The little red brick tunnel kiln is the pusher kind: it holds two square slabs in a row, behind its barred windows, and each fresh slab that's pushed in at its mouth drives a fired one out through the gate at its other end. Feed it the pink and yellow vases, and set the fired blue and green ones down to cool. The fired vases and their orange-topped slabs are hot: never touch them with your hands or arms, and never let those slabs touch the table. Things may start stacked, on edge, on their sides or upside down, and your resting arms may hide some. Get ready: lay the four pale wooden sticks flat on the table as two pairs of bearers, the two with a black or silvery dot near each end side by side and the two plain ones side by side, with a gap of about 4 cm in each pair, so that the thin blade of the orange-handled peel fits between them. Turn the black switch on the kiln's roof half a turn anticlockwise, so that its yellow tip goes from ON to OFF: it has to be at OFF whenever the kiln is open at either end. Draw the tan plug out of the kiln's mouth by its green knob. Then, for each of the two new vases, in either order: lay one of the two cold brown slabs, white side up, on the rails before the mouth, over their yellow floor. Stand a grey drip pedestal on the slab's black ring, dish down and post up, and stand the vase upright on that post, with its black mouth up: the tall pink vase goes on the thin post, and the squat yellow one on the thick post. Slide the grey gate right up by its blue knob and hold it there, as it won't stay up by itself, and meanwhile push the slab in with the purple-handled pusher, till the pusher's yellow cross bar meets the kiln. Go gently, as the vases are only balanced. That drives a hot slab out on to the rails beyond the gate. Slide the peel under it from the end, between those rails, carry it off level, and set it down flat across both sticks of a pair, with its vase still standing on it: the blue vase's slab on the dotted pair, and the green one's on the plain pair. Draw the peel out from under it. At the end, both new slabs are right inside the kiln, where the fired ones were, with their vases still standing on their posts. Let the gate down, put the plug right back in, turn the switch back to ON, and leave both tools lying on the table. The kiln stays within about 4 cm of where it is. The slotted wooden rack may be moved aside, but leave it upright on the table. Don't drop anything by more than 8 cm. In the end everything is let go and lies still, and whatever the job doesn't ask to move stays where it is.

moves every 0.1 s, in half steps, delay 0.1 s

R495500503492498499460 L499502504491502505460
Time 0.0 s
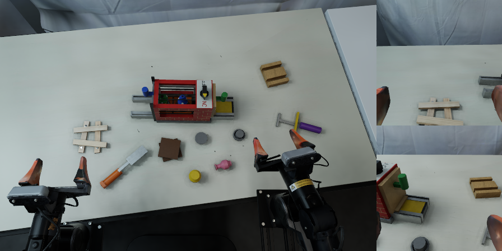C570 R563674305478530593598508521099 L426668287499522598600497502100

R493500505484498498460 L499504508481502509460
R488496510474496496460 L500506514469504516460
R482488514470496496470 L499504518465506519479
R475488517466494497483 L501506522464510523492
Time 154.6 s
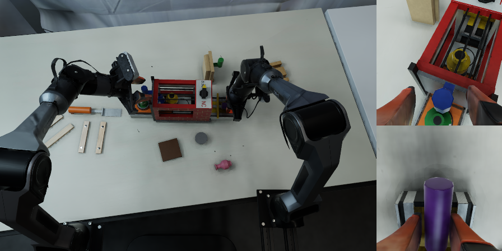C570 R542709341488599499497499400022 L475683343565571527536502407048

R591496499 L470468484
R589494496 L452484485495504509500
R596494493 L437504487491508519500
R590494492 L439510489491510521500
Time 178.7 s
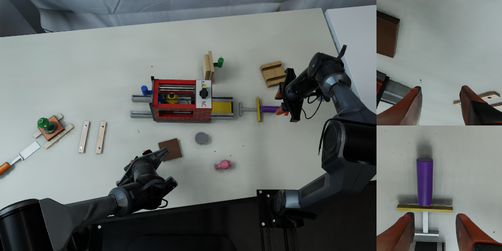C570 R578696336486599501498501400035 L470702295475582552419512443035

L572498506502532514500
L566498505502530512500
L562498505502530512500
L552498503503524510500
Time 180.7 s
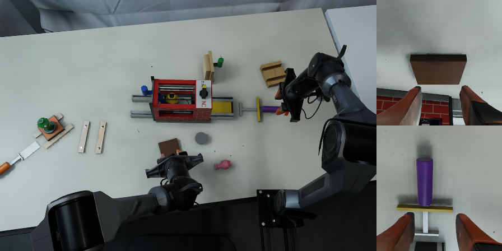C570 R578696336486599501498501400035 L492706299482579559404499472035

L504496501
hold
hold
hold
L502498500500500500540
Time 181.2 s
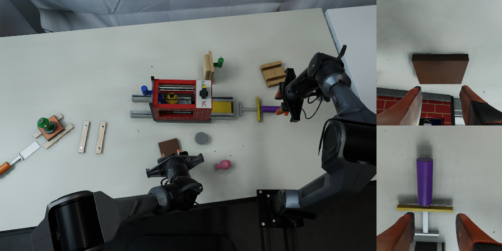C570 R578696336486599501498501400035 L492706299483579559404499473035

L502498500500500500540
L500500500500500500540
L498500500500500500521
L498500500500500500508
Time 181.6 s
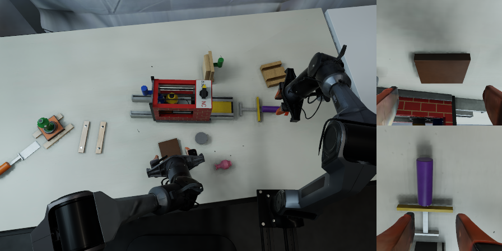C570 R578696336486599501498501400035 L492706299483579559404499473085

hold
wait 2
L494516513
L491528523
L489530523502500500500
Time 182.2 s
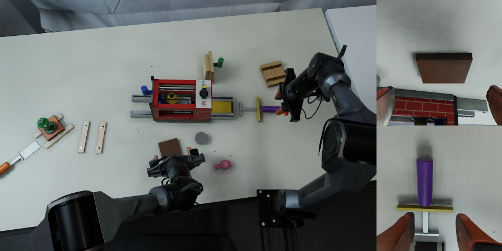C570 R578696336486599501498501400035 L493706299484579560403500475089

L483536524
L481534522
L483532520
L484530516
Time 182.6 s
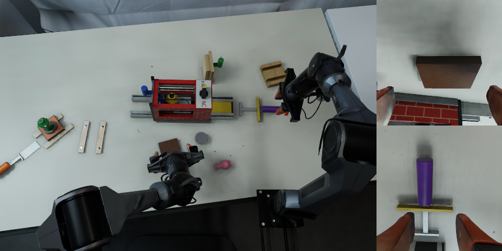C570 R578696336486599501498501400035 L493710303486578561403501476089

L484528514
L484526512
L482526512
L482526512
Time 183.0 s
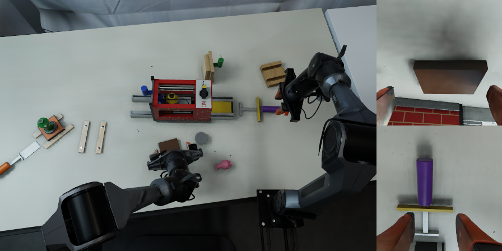C570 R578696336486599501498501400035 L492712305486578561403501476089

L482522510
L485518506
L486514502
L486514502497496504500
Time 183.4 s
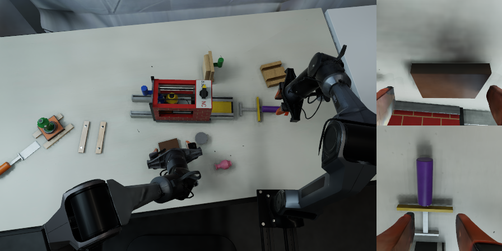C570 R578696336486599501498501400035 L492714306486578561403501476089

L486512500
L486512500
L488510500
L492508499
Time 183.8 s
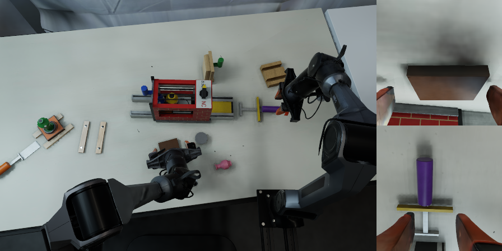C570 R578696336486599501498501400035 L491715307485578560403500475089

L494504499
hold
hold
hold
